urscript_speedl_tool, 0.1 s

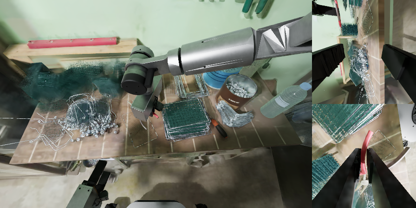R -25 493 268, 2 100 8, -39 8 -92, 11. L -195 553 55, 17 34 92, -6 94 -34, 72. Base. Head 0 58. Camera 631, 0 85 53, 100 0 0

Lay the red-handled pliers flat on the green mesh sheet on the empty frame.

speedl(in_tool([-0.077, 0.048, 0.221, 0.15, 0.02, 0.12]), a=5) # right
rq_move(255) # right
speedl(in_tool([0.000, 0.000, 0.000, 0.00, 0.00, 0.00]), a=5) # left
rq_move(0) # left
set_base([0.000, 0.000, 0.00])
set_head([0.00, 0.00])
